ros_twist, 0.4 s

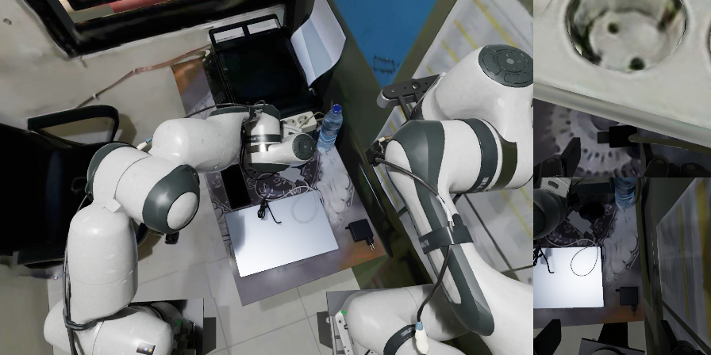R 315 -303 465, 13 2 -99, 18 -98 0, 89. L 532 -53 32, 35 22 -91, 50 -86 -2, 57. Camera 12 -12 1135, 38 -2 -93, -6 -100 0

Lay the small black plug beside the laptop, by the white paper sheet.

right_twist: {linear: {x: 0.000, y: 0.000, z: 0.000}, angular: {x: 0.00, y: 0.00, z: 0.00}}
right_gripper: {position: 0.089}
left_twist: {linear: {x: 0.009, y: 0.006, z: -0.022}, angular: {x: 0.00, y: -0.01, z: -0.02}}
left_gripper: {position: 0.057}
